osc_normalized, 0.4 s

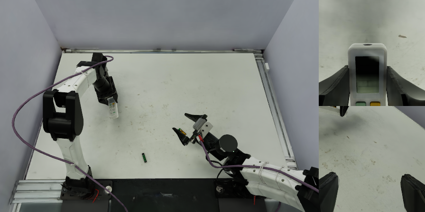R 214 -69 188, 65 76 10, 72 -65 25, 63. L 387 238 70, 18 -11 -98, 31 -94 16, 36. Camera -159 13 945, 51 0 -86, -1 -100 -1

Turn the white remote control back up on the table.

[0.019, 0.039, -0.001, -0.003, -0.031, 0.032, -0.37, -0.109, -0.204, 0.062, -0.186, 0.204, 0.069, 1.00]
